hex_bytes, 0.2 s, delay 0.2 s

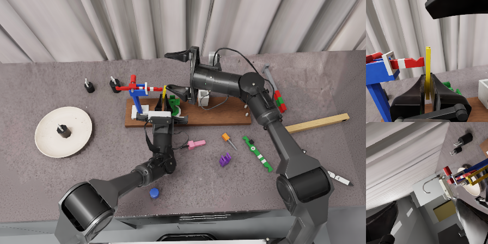R -36 578 447, -92 16 35, -2 89 -46, 90. L -67 714 444, -3 -1 100, 98 19 3, 5. Camera 852, 0 89 45, 100 0 0

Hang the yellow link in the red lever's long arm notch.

8008008008008008001847FF7FE7FB800800800FFF
